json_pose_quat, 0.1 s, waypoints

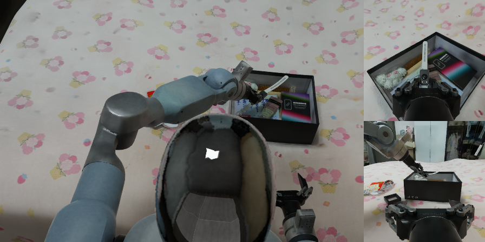R 418 -209 147, 95 14 -29, 15 -99 0, 104. L 742 -153 110, 50 -50 -70, -70 -71 1, 26. Camera -176 15 1175, 59 7 -81, 12 -99 0
{"right": {"position": [0.418, -0.209, 0.147], "rotation": [0.044, -0.801, -0.058, -0.594], "gripper": 0.104}, "left": {"position": [0.742, -0.153, 0.110], "rotation": [0.149, 0.854, -0.349, 0.355], "gripper": 0.026}}

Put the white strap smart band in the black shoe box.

{"left": {"position": [0.742, -0.153, 0.077], "rotation": [0.148, 0.852, -0.355, 0.355], "gripper": 0.022}}
